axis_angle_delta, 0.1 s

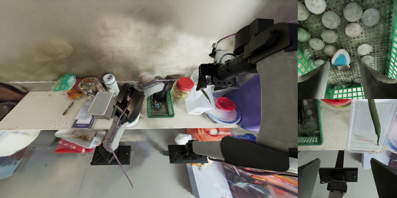R 265 -276 314, 45 -1 -89, 0 -100 0, 87. L 338 -74 32, 16 -5 -99, -20 -98 1, 51. Camera 0 14 626, 55 -1 -84, -2 -100 1

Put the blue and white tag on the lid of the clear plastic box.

right position: 0.0 0.0 0.0
left position: -0.6 0.8 -1.3; rotation: 0.78 0.61 -0.12 1.7; gripper: 5.0
